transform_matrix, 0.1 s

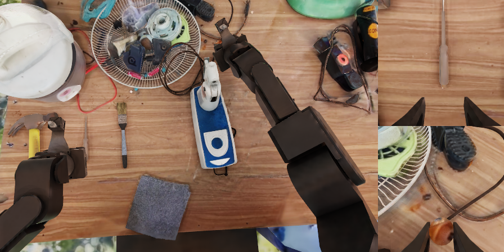R 701 -104 47, 72 24 -65, 47 -86 21, 24. L 363 302 79, 26 2 -97, 4 -100 -1, 41. Camera 298 54 716, 22 -7 -97, -5 -100 6
right matrix: 0.506 0.473 0.721 0.701 0.460 -0.856 0.238 -0.104 0.730 0.211 -0.651 0.047; gripper: 0.024
left matrix: 0.965 0.041 0.258 0.363 0.036 -0.999 0.021 0.302 0.259 -0.011 -0.966 0.079; gripper: 0.041

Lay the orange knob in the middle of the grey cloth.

right matrix: 0.471 0.500 0.727 0.665 0.454 -0.844 0.286 -0.115 0.756 0.195 -0.624 0.081; gripper: 0.000
left matrix: 0.966 0.040 0.257 0.363 0.035 -0.999 0.022 0.302 0.257 -0.012 -0.966 0.079; gripper: 0.042
